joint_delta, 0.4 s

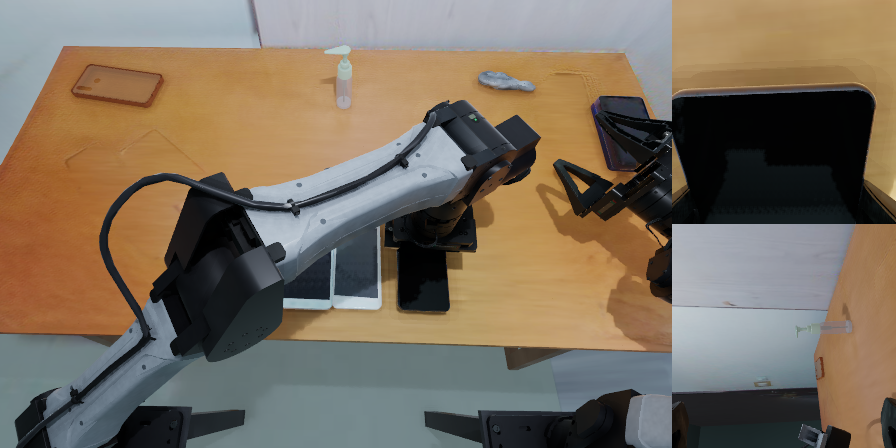R joints -30 97 26 68 -69 89, 358 -326 158, 78 63 -2, -3 1 -100, 94. L joints -58 148 139 -78 0 -54, 269 -129 32, 3 -4 -100, -7 -100 4, 74. Camera 49 -1 554, 43 0 -90, 1 -100 0

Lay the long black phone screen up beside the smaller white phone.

R500500500500500500499 L504518495504501504485
